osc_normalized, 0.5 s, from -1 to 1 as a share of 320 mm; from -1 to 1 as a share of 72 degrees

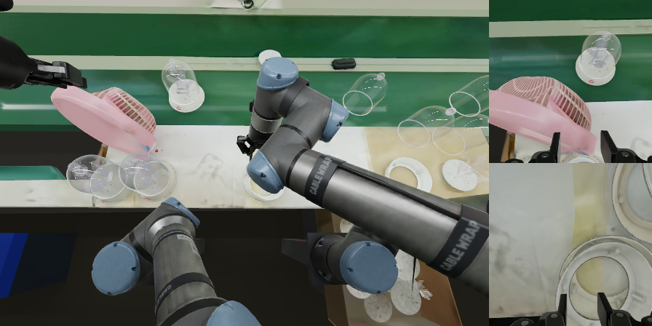R 311 -41 143, -21 8 -97, -10 -99 -6, 32. L 376 361 413, 48 -2 -88, -2 -100 1, 40. Camera 77 2 758, 33 -1 -94, 0 -100 1

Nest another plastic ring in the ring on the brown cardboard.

[-0.028, 0.027, 0.004, -0.003, 0.004, 0.021, 0.29, 0.000, 0.000, 0.000, 0.000, 0.000, 0.000, 0.09]
